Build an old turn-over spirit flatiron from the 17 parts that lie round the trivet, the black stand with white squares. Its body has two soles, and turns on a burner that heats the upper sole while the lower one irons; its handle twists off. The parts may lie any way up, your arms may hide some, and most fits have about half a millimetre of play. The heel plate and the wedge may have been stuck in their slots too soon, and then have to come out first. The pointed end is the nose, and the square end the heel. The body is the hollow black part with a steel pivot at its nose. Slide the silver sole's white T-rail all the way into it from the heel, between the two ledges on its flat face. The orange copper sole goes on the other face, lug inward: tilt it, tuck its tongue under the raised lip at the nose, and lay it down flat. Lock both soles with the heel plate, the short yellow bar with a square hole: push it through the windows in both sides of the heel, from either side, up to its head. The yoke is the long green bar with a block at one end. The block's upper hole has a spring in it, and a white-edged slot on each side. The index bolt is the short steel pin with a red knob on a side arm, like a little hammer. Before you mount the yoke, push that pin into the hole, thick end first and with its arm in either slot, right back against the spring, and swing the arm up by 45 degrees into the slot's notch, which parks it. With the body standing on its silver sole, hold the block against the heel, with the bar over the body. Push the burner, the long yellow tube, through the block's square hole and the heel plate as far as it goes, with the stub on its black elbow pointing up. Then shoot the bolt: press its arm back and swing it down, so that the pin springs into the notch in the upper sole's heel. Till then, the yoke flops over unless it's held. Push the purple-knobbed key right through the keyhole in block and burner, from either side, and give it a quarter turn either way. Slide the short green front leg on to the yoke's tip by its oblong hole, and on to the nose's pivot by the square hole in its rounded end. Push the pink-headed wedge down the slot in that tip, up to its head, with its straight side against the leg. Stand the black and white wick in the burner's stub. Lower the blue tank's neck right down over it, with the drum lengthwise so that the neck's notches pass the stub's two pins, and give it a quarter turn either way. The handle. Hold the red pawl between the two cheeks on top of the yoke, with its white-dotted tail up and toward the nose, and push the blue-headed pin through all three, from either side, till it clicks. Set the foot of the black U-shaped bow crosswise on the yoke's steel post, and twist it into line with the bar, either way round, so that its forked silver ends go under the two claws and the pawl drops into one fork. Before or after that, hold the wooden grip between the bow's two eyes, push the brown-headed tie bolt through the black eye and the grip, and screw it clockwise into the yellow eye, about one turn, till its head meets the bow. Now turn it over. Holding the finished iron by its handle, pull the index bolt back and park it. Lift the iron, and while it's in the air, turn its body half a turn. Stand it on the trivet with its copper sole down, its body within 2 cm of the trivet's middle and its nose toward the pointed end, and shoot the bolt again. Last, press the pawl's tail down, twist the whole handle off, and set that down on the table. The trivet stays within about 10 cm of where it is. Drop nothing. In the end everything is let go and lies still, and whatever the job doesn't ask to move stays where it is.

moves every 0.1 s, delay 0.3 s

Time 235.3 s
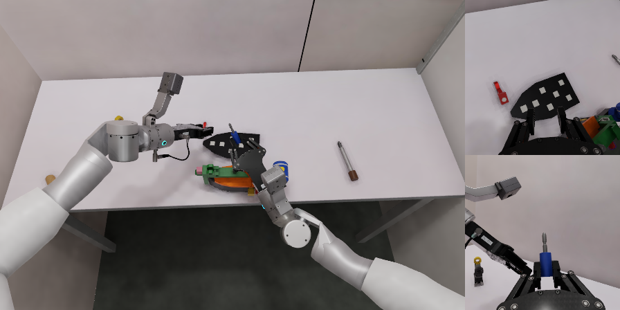C562 R502666352450475583586485548015e596657250 L483684369552566554585468458031e403631267

L495529508500485514500
L494521505500488510500
L498515502500492507500
L498507502500496504500
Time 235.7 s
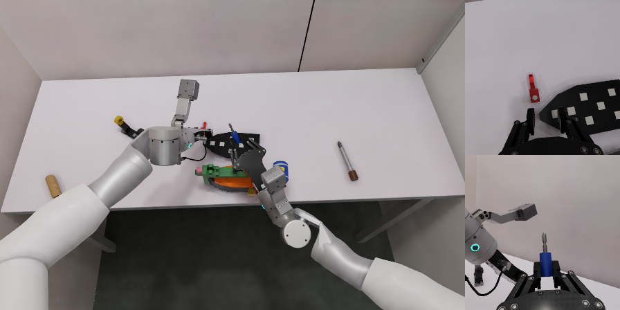C562 R502666352450475583586485548015e596657250 L478699376518576563598492483031e415636273

L500504500
L499502500
hold
hold
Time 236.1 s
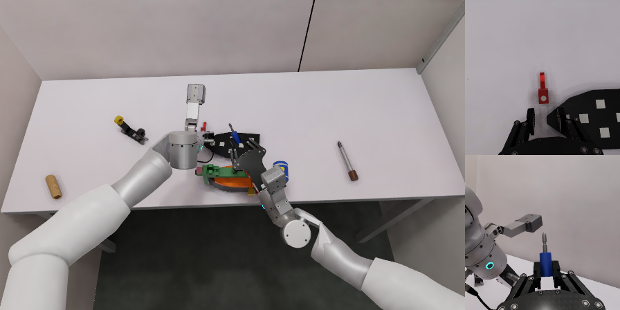C562 R502666352450475583587485548015e596657250 L477703377505577564600500492032e422638275

L499508506
L500515512
L499517514
L499515514
L499512512
L499510510
